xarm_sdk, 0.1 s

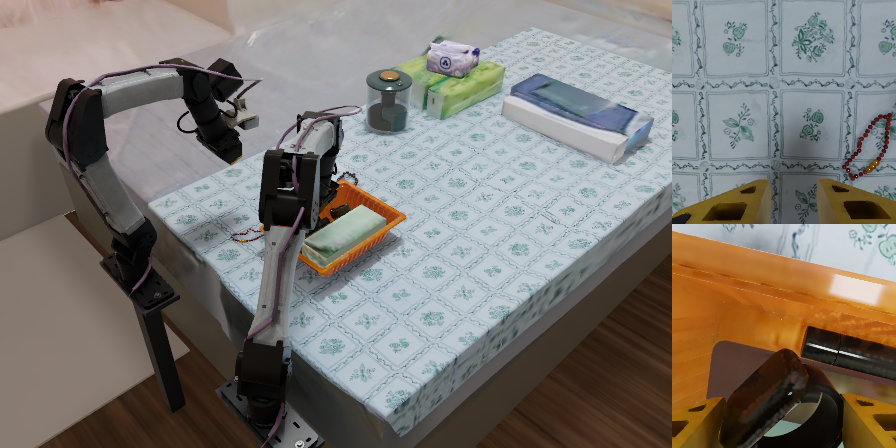R 351 68 74, -14 16 -98, 96 28 -9, 49. L 286 265 168, 31 4 -95, 2 -100 -3, 20. Camera -325 -769 943, 52 57 -64, 74 -67 0
right.set_servo_cartesian([351.0, 68.1, 73.9, -175.0, -11.0, 105.4])
right.set_gripper_position(445)
left.set_servo_cartesian([285.9, 265.0, 168.1, -178.0, -18.2, 0.4])
left.set_gripper_position(184)

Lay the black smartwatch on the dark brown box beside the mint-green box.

right.set_servo_cartesian([334.1, 62.4, 64.4, -171.7, -12.0, 105.3])
right.set_gripper_position(77)
left.set_servo_cartesian([287.3, 259.8, 171.2, -179.5, -19.7, -0.1])
left.set_gripper_position(175)
